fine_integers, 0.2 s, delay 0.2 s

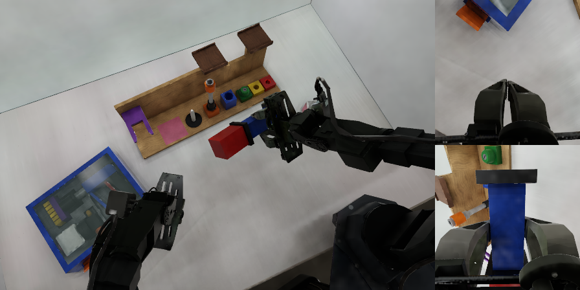R 351 -211 155, 63 13 -76, -77 8 -63, 37. L 284 57 102, 14 -12 -98, 75 -64 18, 0. Camera 153 15 763, 31 -17 -94, -51 -86 -1
35146,-21125,15469,-17448,17985,-4911,3693,28424,5730,10151,26961,12471,1129,0

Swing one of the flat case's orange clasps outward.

37609,-22226,17769,-16360,17464,-5845,0,28886,8153,10217,27855,11166,1513,0
